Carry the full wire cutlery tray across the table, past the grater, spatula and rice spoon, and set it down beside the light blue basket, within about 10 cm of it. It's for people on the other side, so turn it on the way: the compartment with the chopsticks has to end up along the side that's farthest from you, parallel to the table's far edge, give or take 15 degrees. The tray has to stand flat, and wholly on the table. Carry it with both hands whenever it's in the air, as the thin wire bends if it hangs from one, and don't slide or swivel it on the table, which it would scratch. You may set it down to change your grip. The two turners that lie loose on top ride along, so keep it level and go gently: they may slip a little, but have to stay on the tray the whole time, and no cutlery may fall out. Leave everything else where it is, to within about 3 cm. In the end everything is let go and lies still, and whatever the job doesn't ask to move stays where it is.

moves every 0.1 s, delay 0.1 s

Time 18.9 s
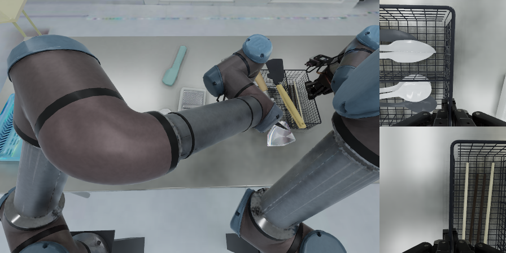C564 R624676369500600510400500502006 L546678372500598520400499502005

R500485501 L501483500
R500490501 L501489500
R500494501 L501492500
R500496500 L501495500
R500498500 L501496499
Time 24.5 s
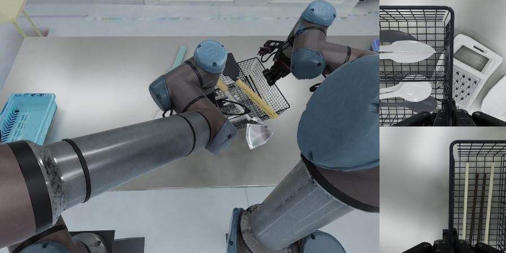C564 R581667379497600509406500466007 L507668353493598518406500466005

R473498505501494500494 L480501489500494500495
R474498505500494500494 L480501490501494500495
R474498505500494500494 L480501490500494500495
R474498504500494500494 L480501490500494500495
R473498504500494500494 L480501490500493500495
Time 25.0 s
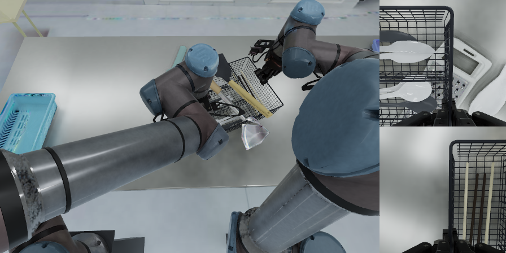C564 R573666380496600509408500461007 L502668350492598518408500461005

R473498503500493500494 L480502489500493500495
R473499503500493500494 L480502489500493500495
R474499503500494500494 L481502489500494500495
R474499503500494500494 L481501490500494500495
R474499503500494500494 L481501490500494500495
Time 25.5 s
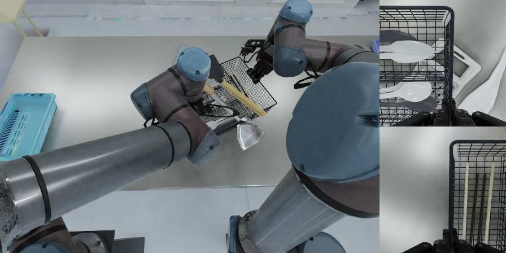C564 R566666381496600509411500455007 L496668346491598517411500455005

R474498503500494500494 L481501490500494500495
R473498503500494500494 L481501490500494500495
R473498503500494500494 L481501490500494500495
R473499503500494501494 L481502490500494501495
R473499503500494501494 L482502489500494501495
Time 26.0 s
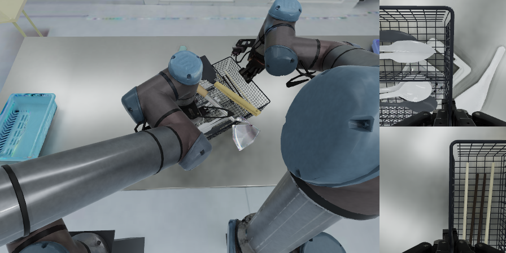C564 R559666382495600508413500450007 L491668343490598517413500450005

R473499503500494501494 L482502489500494501495
R473498502500494500494 L482502489500494501495
R473498502500494500494 L482502489500494500495
R473498502500494500494 L481501489500494500495
R473498502500494500494 L482501490500494500495
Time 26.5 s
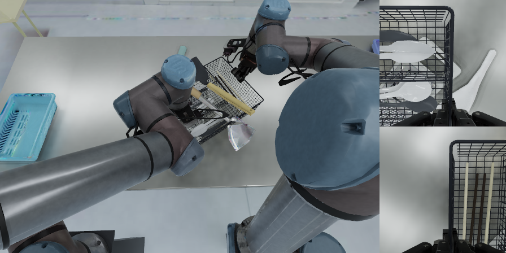C564 R551666383494600508416500445006 L486668340489598516417500445005

R473498502500494500494 L482501490500494500495
R473499502500494500494 L482501490500494500495
R473499502500494500494 L483502489500494500495
R473499502500494500494 L483502489500494500495
R473499501500494500494 L483502489500494500495
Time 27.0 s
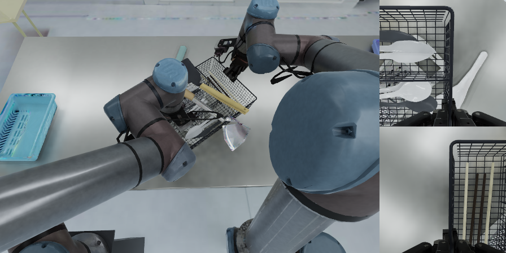C564 R544666383494600508420500440006 L481668337488598516420500440005

R474498501500494500494 L483502489500494501495
R474498501500494500494 L483501490500494501495
R474498501500494500494 L483501490500494501495
R473498501500494500494 L483501490500494501495
R473499501500494500494 L483502490500494500495
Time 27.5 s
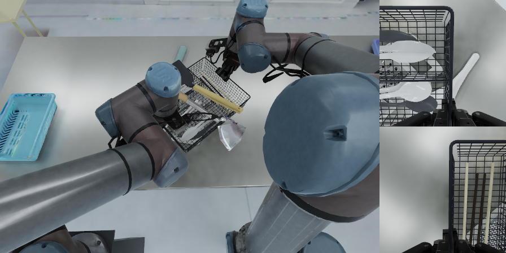C564 R537666384494600507423500436006 L477668334487598515424500436005

R473499501500494500494 L483502490500494500495
R473499501500494500494 L483502490500494500495
R473499501500494500494 L483502490500494500495
R473498501500494500494 L484501490500494500495
R473498501500494500494 L484501490500494501495
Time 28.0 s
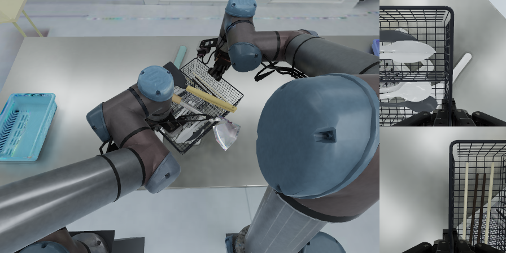C564 R529667384493600507427500431006 L472668331487598515427500431005

R473498501500494500494 L484501490500494501495
R473498501500494500494 L484502490500494501495
R474499500500494500494 L484502490500494501495
R474499500500494500494 L484502490500494500495
R474499500500494500494 L484502491500494500495
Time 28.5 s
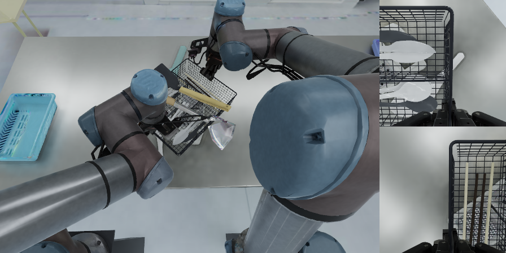C564 R522666384493600506431500427006 L468668328486598514432500427005

R473498500500494500494 L484502491500494500495
R473498500500494500494 L484502491500494500495
R473498500500494501494 L484502490500494501495
R473498500500494501494 L485501491500494501495
R473498500500494501494 L485501491500494501495
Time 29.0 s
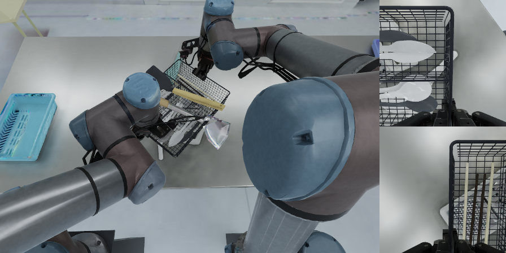C564 R514667384493600506436500423006 L464668325485598513436501423005

R473498500500494500494 L485501491500494501495
R473498500500494500494 L485502491500494500495
R473498500500494500494 L485502491500494500495
R473499500500494500494 L485502491500494500495
R474499500500494500494 L485502491499494500495
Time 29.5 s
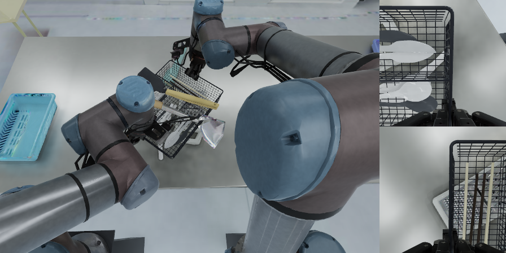C564 R507666385492600505440499420006 L461668322484598512440501420005

R473499500501494500494 L485502491499494500495
R473498500501494500494 L485502492499494501495
R473498500501494500494 L485502492500494501495
R473498500500494500494 L486501492500494501495
R473498500500494500494 L486501492500494501495
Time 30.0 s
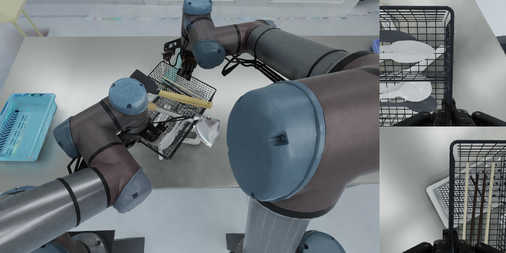C564 R500667385492600505445500416007 L457668320484598511445500416005

R474498500500494500494 L486501492500494500495
R474498499500494500494 L485501492500494500495
R474499499500494500494 L485502492500494500495
R473499499500494500494 L485502492500494500495
R473499499500494500494 L486502492500494501495
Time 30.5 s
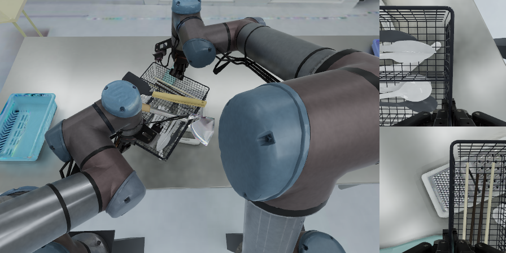C564 R492667385492600505450500413007 L453668318483598510450501413005

R473498500500494500494 L486502492500494501495
R474498500500494500494 L486502493500494501495
R474498500500494500494 L486502493500494501495
R474498500500494500494 L486502493499494501495
R473498499500494500494 L486502493499494501495
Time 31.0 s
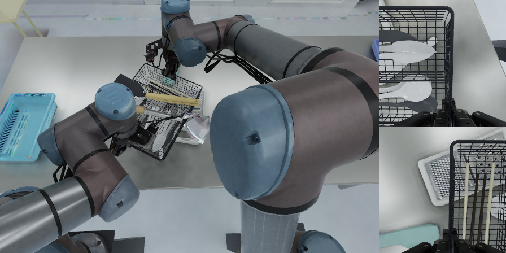C564 R485667385491600504455500410007 L450668315483598509455501411005

R473498499500495500494 L486502493499494501495
R473498499500495500494 L486502493500494500495
R473498499500495500494 L486502493500494500495
R473498499500494500494 L486502494500494500495
R473498499500494500494 L486501494500494500495
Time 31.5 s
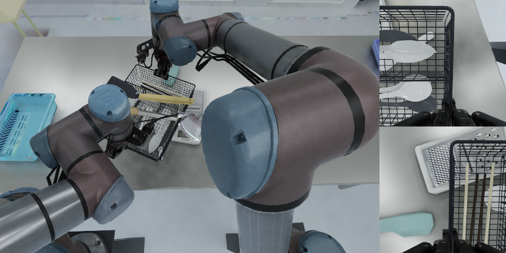C564 R477667385491600503460500408007 L446668314482598508460500408005

R473498499500494500494 L486501494500494501495
R473498499500494500494 L486501494500494501495
R473499499500494500494 L486502494500494501495
R474499499500494500494 L487502494500495501495
R474499499500494500494 L487502494499495501495
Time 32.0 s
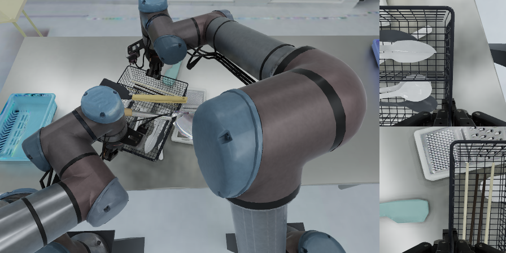C564 R470667385491600503466500406007 L443668312482598507466501406005

R474498499500494500494 L487502495499495500495
R474498499500495500494 L486502495499494500495
R473498499500495500494 L486502495500494500495
R473498499500495501494 L487502494500494500495
R473498499500494501494 L487502494500494501495
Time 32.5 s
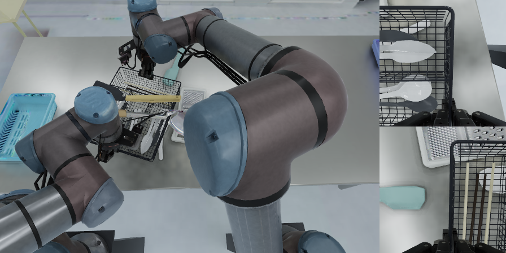C564 R463667385491600502471500404007 L440668311482598506471500404005

R473498499500494501494 L487502495500494501495
R473498499501494500494 L487502495500494501495
R473498499501494500494 L487502495499494501495
R473498499501494500494 L487502495499494501495
R474498499500494500494 L487502495499494501495
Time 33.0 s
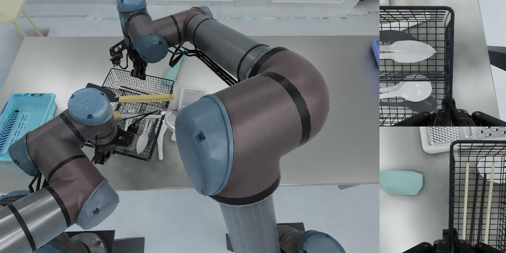C564 R455667385490600502476500403007 L436668309481598505476501403005

R474498499500495500494 L487502495500494500495
R474498498500495500494 L487502496500494500495
R474498498500495500494 L487502496500494500495
R474498498500494500494 L487502496500494500495
R473498498500494500494 L487501496499495501495
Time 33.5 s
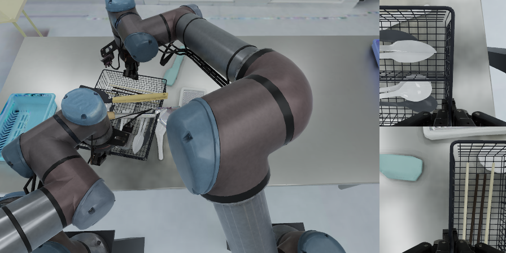C564 R448667385490600501481500402007 L433668308481598504482501402005

R473498498500494500494 L487501496499495501495
R473498498500494500494 L487501496499495501495
R474498498500494500494 L487502496500494501495
R474498498500494500494 L487502496500494501495
R474498498500495500494 L487502496500494500495
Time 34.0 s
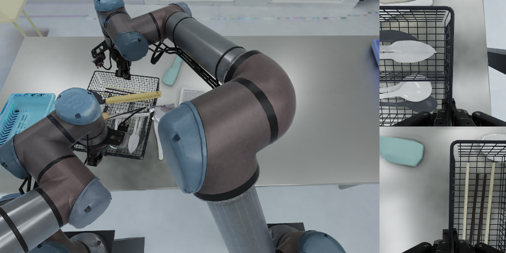C564 R441667385490600501487500401007 L430668307481598503487500401005

R473498498500495500494 L487502497500494500495
R473498498500495500494 L487502497500494500495
R474498498500495500494 L487502497499494501495
R474498498500494500494 L488502497499494501495
R474499498500494500494 L488503497499495501495
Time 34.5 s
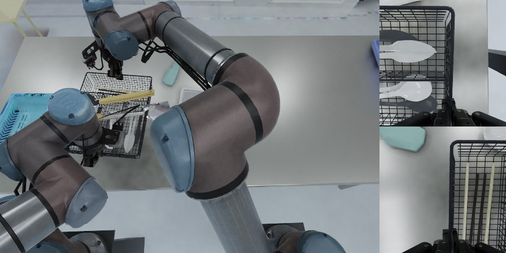C564 R433667384490600500492499400007 L427668307481598502493501400005

R474500498500494500494 L488504497499495501495
R475502498500494500494 L488505497500495500495
R475504498500495500494 L488508497500495500495
R476506498501495500494 L489511497500495500495
R482505498501496500494 L491509498500496500495
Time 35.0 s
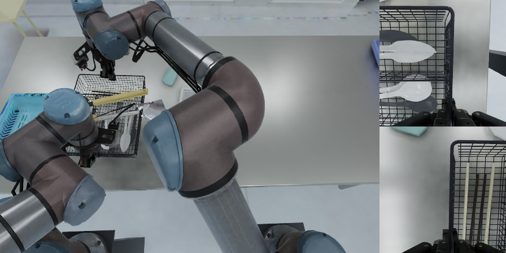C564 R426668384491600499498499400007 L424668306480598501497500400005

R485507498501497501494 L492512498499496501495
R487509498 L493513498499497501495
R489509499500498500494 L494513498
R491510499 L495514498
R492510499 L495515499
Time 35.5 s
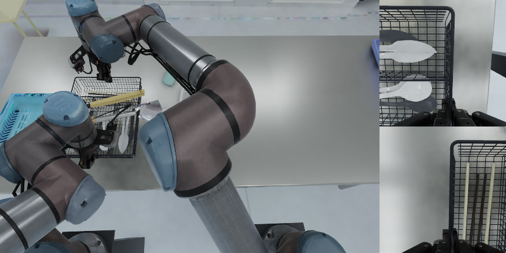C564 R422671384490600500501500400007 L422671306480598500501500400005

R494511499 L496515499
R495509499 L496513499500499500495
R496508499 L497513499
R497508499 L497512499
R498508499 L498512499
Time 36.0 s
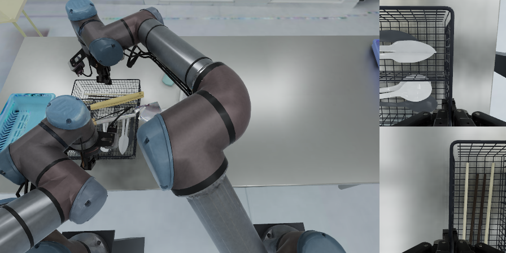C564 R421674384491600499501499400007 L422675306481598500501500400005

R498508499 L498511498
R498507499 L498511498
R498507499 L498510498
R498506499 L498509498
R498505499 L498508499
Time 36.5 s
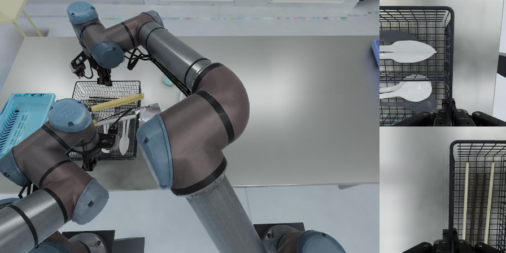C564 R420677384491600499502499400006 L422678306481598500502501400005

R499505499 L498508499
R499504499 L498507499
R499504499 L498507499
R499503499 L498506499
R499503499 L498506498
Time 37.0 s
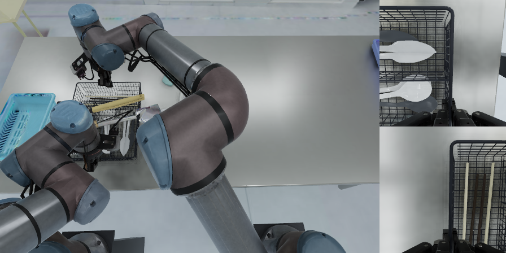C564 R420678384491600499502499400006 L422679306481598500502501400005

R499503499 L498506498
R499503499 L498506498
R499504499 L498506499
R499504499 L498506499
R499504499 L498506499
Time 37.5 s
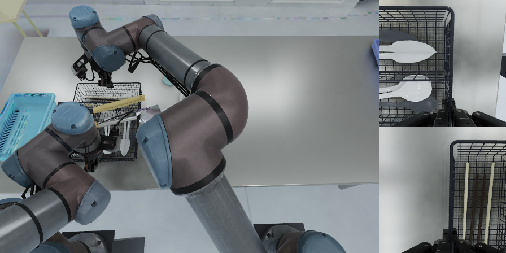C564 R420680384491600499502499400006 L422681306481598500502501400005

R499503499 L498506499
R499502499 L498505499
R499501499 L498504499
L498503499
L498503499
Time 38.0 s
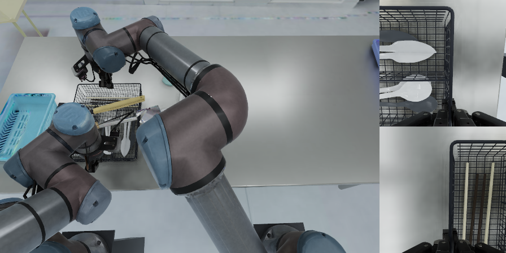C564 R420681384491600499502500400006 L422682306481598500502501400005

L498503498
L498502498
L498502498
L498502499
L498502499
L498502499
L498502499
L498502499
L498502499
L498501499
R499500499500499501524 L498501499499499501525
R499500500500499501524 L498501499499499501525
R499500500500499501524 L498501499499499501525
R499499500500499500524 L498501499500499501525
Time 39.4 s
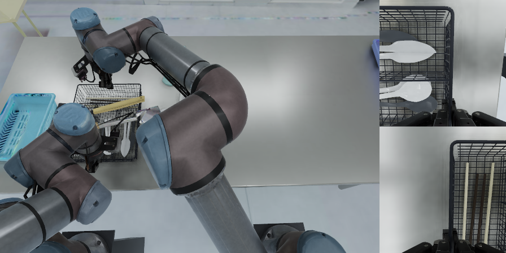C564 R420681383490600499502499400011 L422682306481598500502500400011

R500498501501500500515 L498502499500500501513
R501498501 L498502499
R501498501 L498502499
R501498502 L498502499
R501498502 L498502498
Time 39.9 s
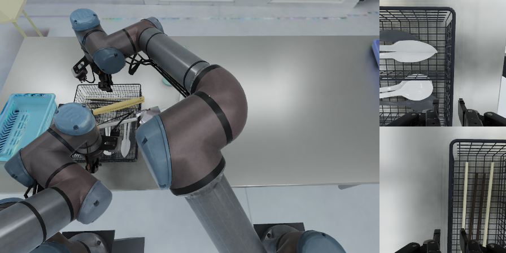C564 R420681383490600499503499400030 L422682306480598500502500400030

R500497502 L498501498
R500497502 L498501498
R500497502 L499501498
R500492502500500500510 L499496498499500500510
R501486502500500500510 L499490499499500500510
R501481502500500500530 L499484499499500500530
R501477501500500500530 L499480500500500500530
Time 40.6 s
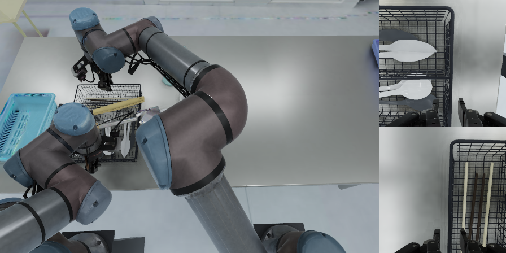C564 R420680383490600499503499400034 L421681306480598500502500400034

R501474502500500500523 L499477499500500500521
R501473502500500500520 L499477499500500500519
R501473502501500500536 L499476499500500500534
R501473502501500501528 L499476499500500500527
R501472501501500501528 L499476499500500500528
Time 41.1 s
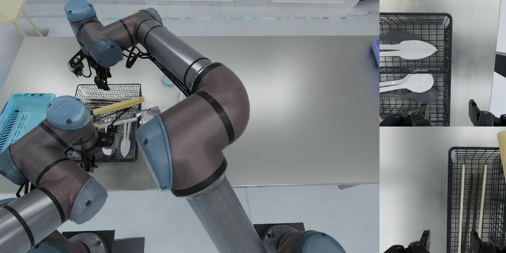C564 R420674383491600499503499400060 L421674306480598500502500400060

R501473501500500501528 L499476500500500500527
R501473501500500500516 L499476500500500500514
R501473502 L499476500
R501473502 L499476499
R501473502 L499476499
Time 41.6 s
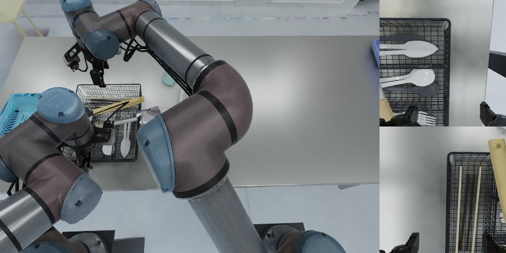C564 R420666383490600499503499400088 L421667306480598500502500400087

R501479502 L499482499
R501484502 L499488499
R501490502 L499494500
R501494502 L499497500
R501496502
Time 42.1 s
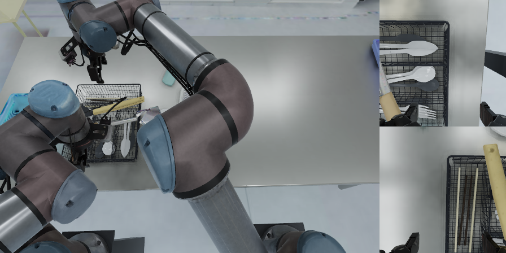C564 R420661383491600499503499400088 L421662306480598500502500400087

R501497501
R501497501
R501498501
R501498501 L499502500
hold
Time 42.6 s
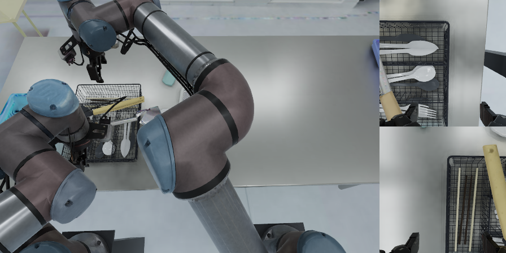C564 R420660383490600499503499400088 L421661306480598500502500400087

hold
hold
hold
hold
hold
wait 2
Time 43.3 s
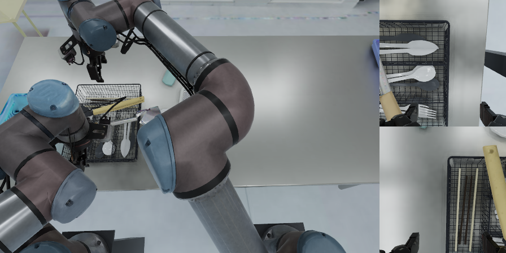C564 R420660383490600499503499400088 L421662306480598500502500400087

hold
hold
hold
hold
hold
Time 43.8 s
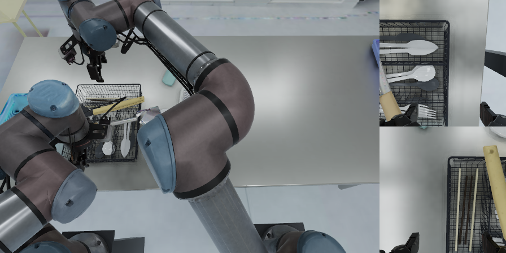C564 R420660383490600499503500400088 L421662306480598500502500400087

hold
hold
hold
hold
hold
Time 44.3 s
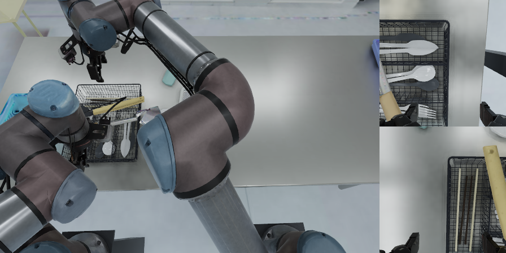C564 R420660383490600499503500400088 L421662306480598500502500400087

done
